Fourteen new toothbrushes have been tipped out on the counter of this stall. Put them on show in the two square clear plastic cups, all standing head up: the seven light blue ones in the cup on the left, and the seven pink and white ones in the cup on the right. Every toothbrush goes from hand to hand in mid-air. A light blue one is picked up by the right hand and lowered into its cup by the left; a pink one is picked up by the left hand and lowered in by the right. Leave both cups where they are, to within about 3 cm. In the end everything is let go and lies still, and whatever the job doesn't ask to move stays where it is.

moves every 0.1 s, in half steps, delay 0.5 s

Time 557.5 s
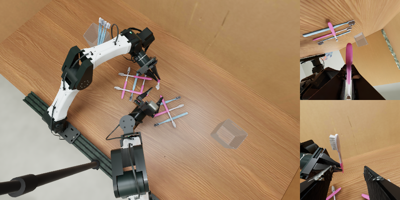C575 R510695309564496577574530440053 L513704325564541435577457548011

R495494521504494503500 L501490496498500496490
R494494519504496501500 L502494498498502498490
R496494517 L504498498498502498490
R496492515 L504500499
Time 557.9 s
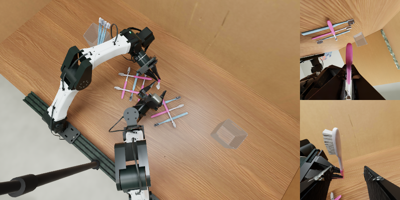C575 R513694316564496577574530440053 L513704325564541435577458549011

R496490515504496503500 L506498501
R496490515504496503500 L506494501
R495484511504496503500 L506494501
R497478508506498501500 L506494501
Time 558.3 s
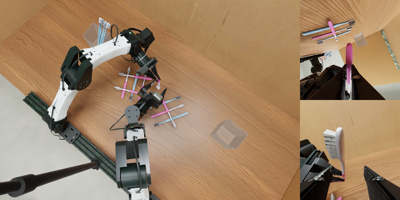C575 R514695318563496578575529441053 L512705325563541435577459549011

R497470506508498501500 L506492501
R498466502510498501500 L506492501
R498466502510498501500 L506490501
R499468504508498501500 L506492501
